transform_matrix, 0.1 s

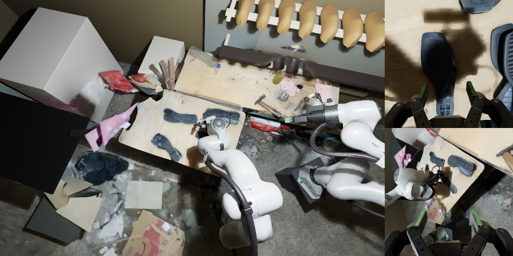R 401 -155 392, 36 60 -71, -1 -76 -65, 86. L 543 190 54, 2 1 -100, 66 -75 1, 74. Camera 380 416 1349, 20 -10 -98, -43 -90 0
right matrix: 0.931 -0.014 0.364 0.401 -0.245 -0.763 0.598 -0.155 0.270 -0.646 -0.714 0.392; gripper: 0.086
left matrix: 0.750 0.661 0.022 0.543 0.661 -0.751 0.011 0.190 0.023 0.007 -1.000 0.054; gripper: 0.074

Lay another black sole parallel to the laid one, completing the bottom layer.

left matrix: 0.766 0.643 -0.006 0.582 0.643 -0.766 0.012 0.223 0.003 -0.013 -1.000 0.058
